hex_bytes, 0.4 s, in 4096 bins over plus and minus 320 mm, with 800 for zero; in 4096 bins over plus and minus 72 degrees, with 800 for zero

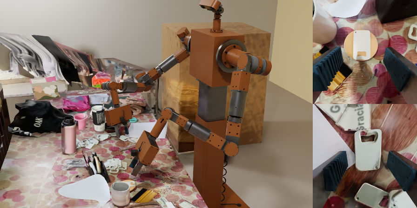R -196 877 1896, 18 97 -18, -70 0 -71, 58. L -100 813 1388, -50 86 -10, -21 0 98, 57. Camera 904, 0 34 94, 100 0 0

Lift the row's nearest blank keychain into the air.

7F67FF818800800800577800800800800800800588
